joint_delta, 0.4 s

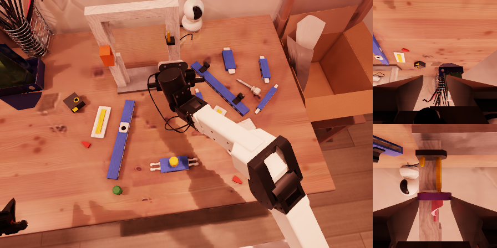R joints 30 143 114 0 28 14, 625 -42 111, 90 -2 -43, 2 100 1, 46. L joints 38 54 39 -30 28 26, 269 404 170, 76 1 -65, 0 100 1, 39. Camera 152 -4 752, 40 -7 -91, -16 -99 0

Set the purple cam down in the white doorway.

R499516488520499502454 L500500500500500500499
